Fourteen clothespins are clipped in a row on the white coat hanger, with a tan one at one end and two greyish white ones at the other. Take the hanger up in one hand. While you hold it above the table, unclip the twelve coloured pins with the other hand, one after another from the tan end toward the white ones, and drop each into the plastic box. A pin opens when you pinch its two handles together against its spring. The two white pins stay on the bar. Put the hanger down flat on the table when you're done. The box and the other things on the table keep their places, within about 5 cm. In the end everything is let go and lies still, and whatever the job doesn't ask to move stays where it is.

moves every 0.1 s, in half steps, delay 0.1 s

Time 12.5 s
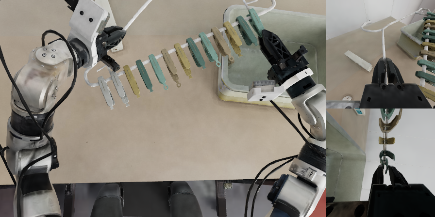C576 R554619320453504588486401497013e567627241 L487624323557549566577497436006e449618259

R506498480502500501504
R517498461
R525488437
R529478428
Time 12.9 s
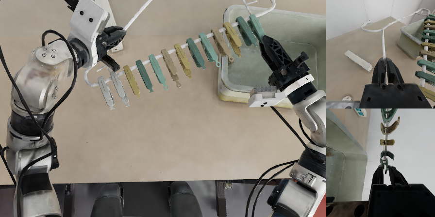C576 R555620316453505588486401498013e568630238 L487624323557549566577497436006e449618259

R520474448504498501532
R509478475504500501532
R504490493502500501520
R505496496
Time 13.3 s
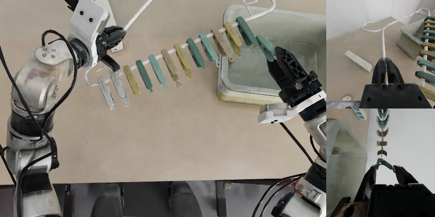C576 R558617308452504588487401497042e570632233 L487624323557549566577497436006e449618259

R508502498
R508502498
R506504499
R504502498500500500521 L525490509
